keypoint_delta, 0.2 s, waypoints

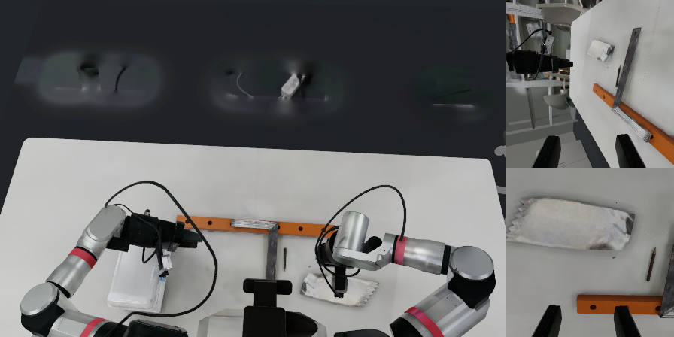R 233 1185 241, 1 100 0, -100 1 7, 47. L -177 1110 282, 92 37 -10, -37 93 -6, 50. Camera 1352, -1 91 42, 100 1 0

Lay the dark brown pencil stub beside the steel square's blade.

R510494505504501500495501501 L500500500498504499502496500
